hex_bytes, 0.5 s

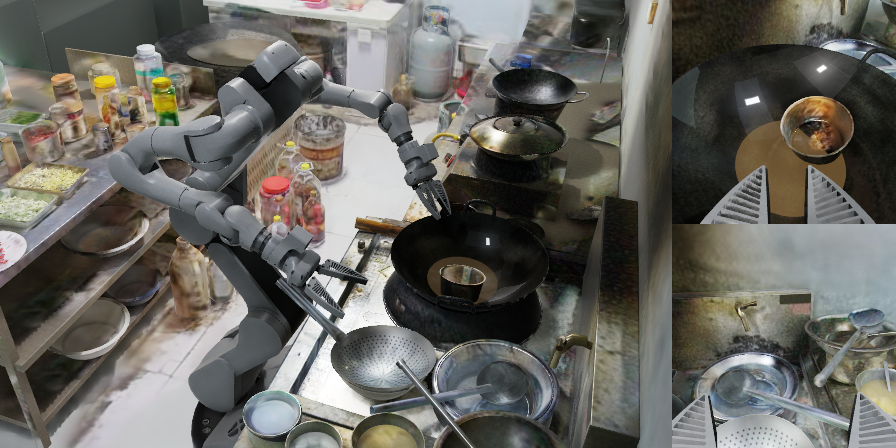R 39 1044 1218, 85 34 -40, -44 2 -90, 119. L 322 1127 1707, 43 64 -64, -81 -4 -58, 32. Base. Camera 1310, 0 56 83, 100 0 0

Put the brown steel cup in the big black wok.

80080080080080080002364257B6029537B9645BA1800800800
